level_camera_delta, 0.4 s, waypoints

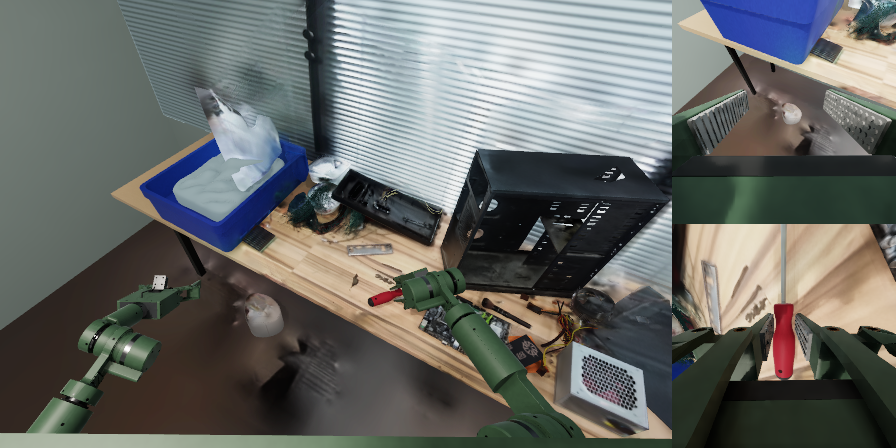R 186 865 529, -17 88 45, 32 48 -82, 27. L -435 772 507, -2 66 75, 100 3 0, 85. Base. Camera 903, 0 72 69, 100 0 0

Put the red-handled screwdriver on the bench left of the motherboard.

R500504501500500500473 B500500500
